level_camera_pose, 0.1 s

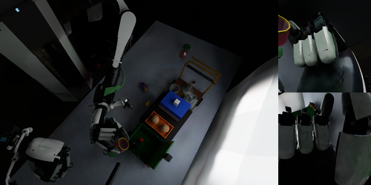R -283 567 -51, 4 94 -34, -100 1 -10, 25, tips 39 93 67, 40 43 72, 23 74 8, 39 72 -5, 53 72 -17. L -64 562 49, 42 53 -74, -40 -62 -67, 43, tips 29 -107 73, 30 -38 76, 20 -74 9, 32 -73 -5, 47 -73 -20. Camera 717, 0 91 41, 100 0 0
R429642237504594466400501490025t500500500i500500500m500500500r500500500l500500500 L484640262542553426460438433043t500500500i500500500m500500500r500500500l500500500

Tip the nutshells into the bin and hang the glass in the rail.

R429642237504594466400501490029t500499500 L486640262543558431477434429000
